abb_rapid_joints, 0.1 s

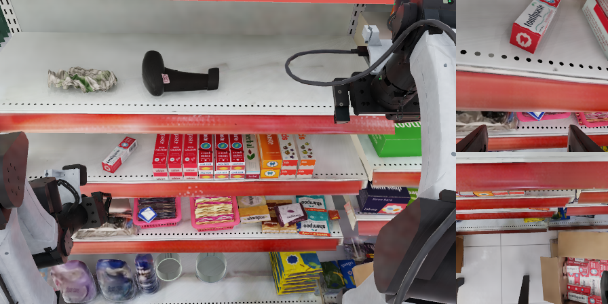R joints -12 77 98 -84 -5 -10, 274 -273 307, 47 -1 -88, -1 -100 1, 98. L joints 13 100 14 55 23 -4, 344 245 20, 86 -20 -48, -8 -96 26, 55. Camera -223 -16 702, 72 -4 -69, -4 -100 2
T_ROB_R: MoveAbsJ [-11.9,76.7,97.8,-83.7,-5.2,-10.3], vmax, fine, tool0;
T_ROB_R: g_MoveTo 97.6;
T_ROB_L: MoveAbsJ [13.3,100.2,13.8,55.3,22.9,-3.7], vmax, fine, tool0;
T_ROB_L: g_MoveTo 54.8;

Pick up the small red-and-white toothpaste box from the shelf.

T_ROB_R: g_MoveTo 97.7;
T_ROB_L: MoveAbsJ [20.8,105.9,25.1,49.5,39.8,21.6], vmax, fine, tool0;
T_ROB_L: g_MoveTo 58.0;
